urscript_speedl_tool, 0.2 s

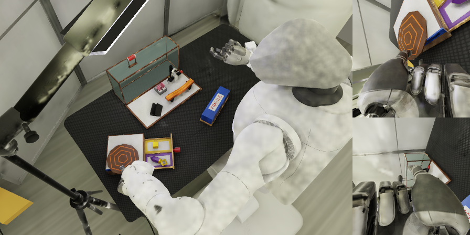R 184 809 867, -69 11 71, 61 62 49, 34, tips -42 -76 200, -38 -116 199, -18 -77 99, 1 -78 93, 19 -85 82. L -221 974 312, -22 60 76, -4 78 -63, 35, tips -49 76 197, -48 121 199, -21 74 101, -1 77 95, 18 83 84. Camera 1043, 0 86 52, 100 0 0

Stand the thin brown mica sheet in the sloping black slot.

speedl(in_tool([0.000, 0.000, 0.000, 0.00, 0.00, 0.00]), a=5) # right
rq_move(159) # right
set_thumb([0.000, 0.000, 0.000]) # right
set_index([0.000, 0.000, 0.000]) # right
set_middle([0.000, 0.000, 0.000]) # right
set_ring([0.000, 0.000, 0.000]) # right
set_little([0.000, 0.000, 0.000]) # right
speedl(in_tool([0.004, -0.027, 0.008, 0.21, -0.13, -0.60]), a=5) # left
rq_move(165) # left
set_thumb([0.003, 0.005, -0.001]) # left
set_index([0.000, 0.000, 0.000]) # left
set_middle([0.000, 0.000, 0.000]) # left
set_ring([0.000, 0.000, 0.000]) # left
set_little([0.000, 0.000, 0.000]) # left
